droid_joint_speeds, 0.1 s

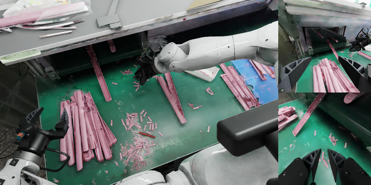R joints 0 -62 -24 -92 100 27 -14, 494 54 63, 39 49 -78, 78 -62 0, 19. L joints 101 -73 -150 -116 -2 38 -82, 360 409 215, 88 -39 -29, -40 -92 2, 90. Camera 49 200 796, 43 -15 -89, -33 -94 0

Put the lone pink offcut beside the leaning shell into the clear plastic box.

[-0.28, -0.84, 0.09, 0.90, 0.01, -0.03, 0.08, 0.78, 0.00, 0.00, 0.00, 0.00, 0.00, 0.00, 0.00, 0.00]
